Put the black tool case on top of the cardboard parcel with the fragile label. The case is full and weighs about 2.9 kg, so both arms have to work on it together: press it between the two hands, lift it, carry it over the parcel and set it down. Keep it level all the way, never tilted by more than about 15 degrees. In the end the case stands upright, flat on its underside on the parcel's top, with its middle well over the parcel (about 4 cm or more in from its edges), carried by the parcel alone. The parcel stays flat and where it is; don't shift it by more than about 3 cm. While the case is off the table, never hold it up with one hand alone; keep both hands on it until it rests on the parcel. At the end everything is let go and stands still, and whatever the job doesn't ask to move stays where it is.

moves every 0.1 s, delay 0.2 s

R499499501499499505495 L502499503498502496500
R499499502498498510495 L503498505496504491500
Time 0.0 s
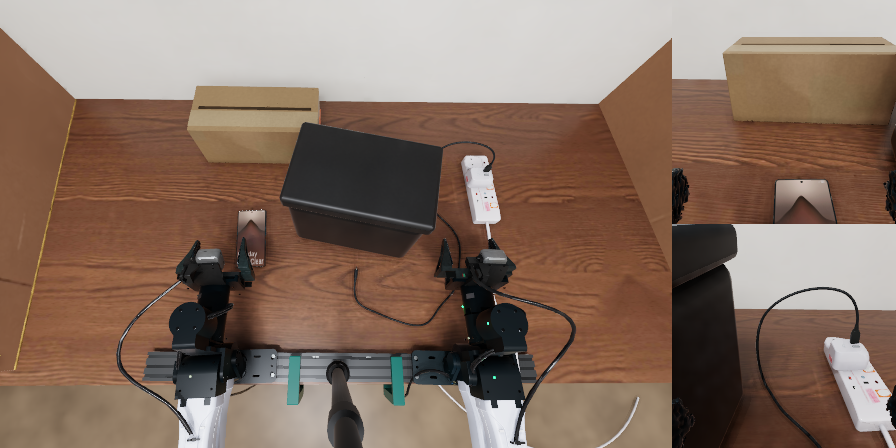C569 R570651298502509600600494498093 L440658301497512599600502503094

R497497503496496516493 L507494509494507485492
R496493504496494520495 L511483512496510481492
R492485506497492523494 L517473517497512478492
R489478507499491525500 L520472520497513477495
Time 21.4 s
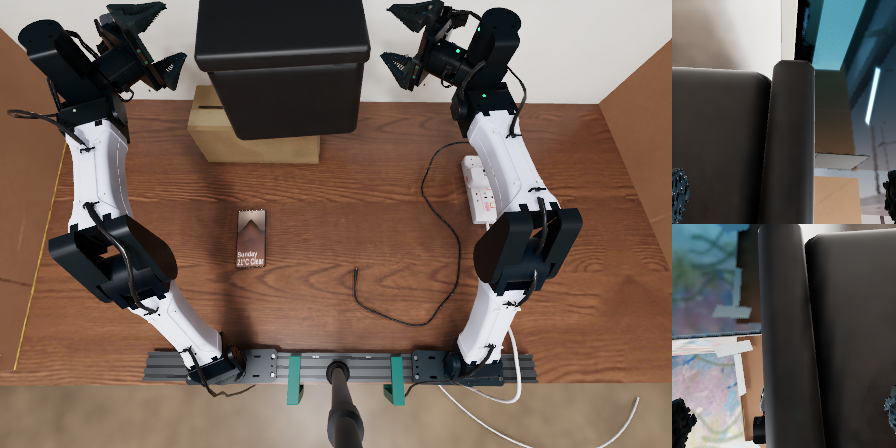C569 R526603384419501558499600497092 L427603385562502579498400503093

hold
hold
hold
hold
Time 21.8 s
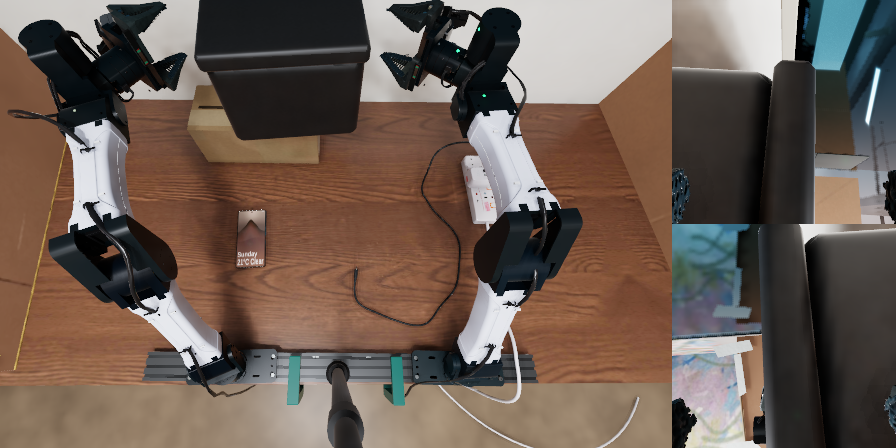C569 R526603384419501558499600497092 L427604385562502579498400504093

done
